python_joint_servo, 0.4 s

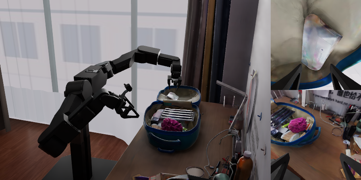R joints -11 69 -25 -122 -88 -1 74, 472 -352 269, 74 40 -54, 48 -88 1, 99. L joints 107 -54 -120 61 85 -76 -74, 567 451 115, -8 12 -99, -98 -18 6, 54. Torso joints 160. Base. Camera 783 -1545 827, -23 91 -34, 97 25 0
right.servo_j([-0.189, 1.197, -0.428, -2.137, -1.544, -0.011, 1.283])
right.gripper.move(0.099)
left.servo_j([1.874, -0.946, -2.099, 1.058, 1.481, -1.326, -1.297])
left.gripper.move(0.054)
torso.move(0.160)
base.move(0.000, 0.000, 0.000)

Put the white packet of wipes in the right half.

left.servo_j([1.844, -0.924, -2.101, 1.010, 1.481, -1.368, -1.290])
